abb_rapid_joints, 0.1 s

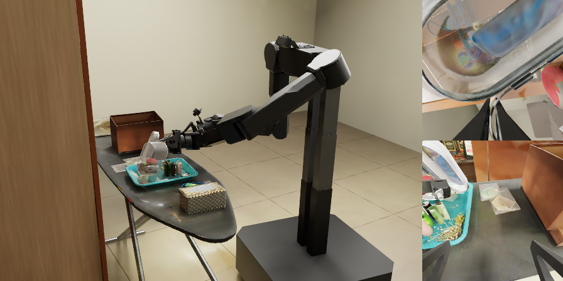R joints 3 5 -2 -104 -6 -1 32, 449 -239 107, 93 -2 -36, -3 -100 -2, 99. L joints 58 6 -101 43 -34 12 -70, 628 -58 165, 99 11 13, 8 35 -93, 6. Camera 1033 1686 823, -32 -88 -34, -94 34 0
T_ROB_R: MoveAbsJ [3.3,4.6,-2.2,-104.1,-5.6,-0.9,31.8], vmax, fine, tool0;
T_ROB_R: g_MoveTo 99.1;
T_ROB_L: MoveAbsJ [58.2,5.7,-101.1,43.2,-33.6,12.2,-69.6], vmax, fine, tool0;
T_ROB_L: g_MoveTo 6.3;

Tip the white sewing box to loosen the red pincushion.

T_ROB_L: MoveAbsJ [56.8,5.8,-99.8,43.1,-33.6,12.2,-69.4], vmax, fine, tool0;
T_ROB_L: g_MoveTo 0.0;
